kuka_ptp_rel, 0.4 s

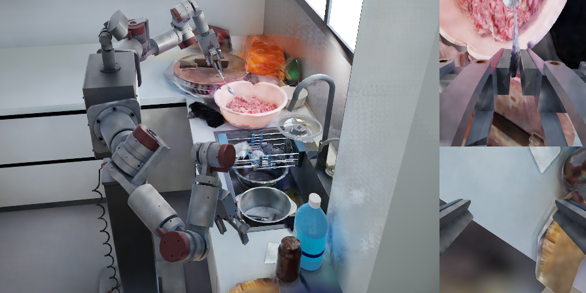R joints 135 -26 -87 -123 85 130 13, 310 -474 305, 29 -2 -96, 61 -76 21, 82. L joints 0 33 -40 -117 -87 125 10, 393 500 429, 33 15 -93, -93 -14 -35, 9. Camera 110 -1551 1405, 11 82 -56, 99 -14 0

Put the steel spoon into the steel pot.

L: PTP_REL {A1 -9.28, A2 14.69, A3 7.42, A4 -1.00, A5 -4.16, A6 -1.99, A7 -8.72}
L: GRIP(0.0)
